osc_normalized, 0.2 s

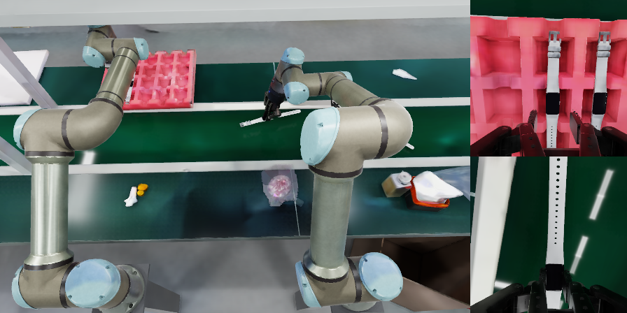R 664 -148 62, -6 21 -98, -97 -24 1, 23. L 900 486 95, 14 1 -99, -2 100 1, 45. Camera -99 -4 1026, 51 0 -86, -2 -100 -1

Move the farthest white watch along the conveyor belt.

[-0.204, 0.306, 0.006, 0.034, -0.001, 0.265, 1.00, 0.000, 0.000, 0.000, 0.000, 0.000, 0.000, -0.03]
